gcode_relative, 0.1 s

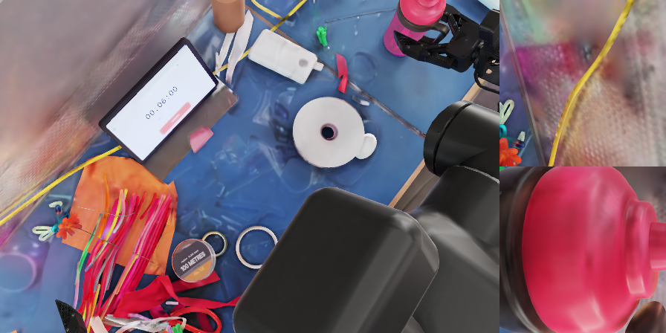R 204 -572 97, 94 2 -34, 2 -100 0, 75. L 387 318 200, 80 -24 -55, -30 -95 -2, 103. Camera 146 16 1214, 10 -13 -99, -78 -62 0

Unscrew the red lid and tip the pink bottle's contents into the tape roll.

T1 G91 G1 X1.2 Y6.5 Z9.7 A0.0 B0.1 C0.5 S55.2
T2 G91 G1 X-2.5 Y-4.4 Z-0.2 A1.8 B-0.8 C-2.9 S103.0
